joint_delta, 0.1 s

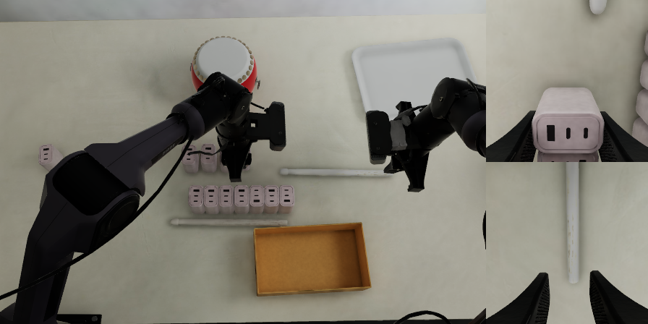R joints -8 110 -70 13 57 -100, 347 -267 92, 0 16 -99, 100 4 0, 29. L joints -39 130 -102 -3 62 52, 365 17 51, 1 -10 -99, -100 -6 0, 43. Camera 17 -13 858, 38 3 -93, 5 -100 -1

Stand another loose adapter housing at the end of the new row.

R500500500500500500501 L501506509496483510519
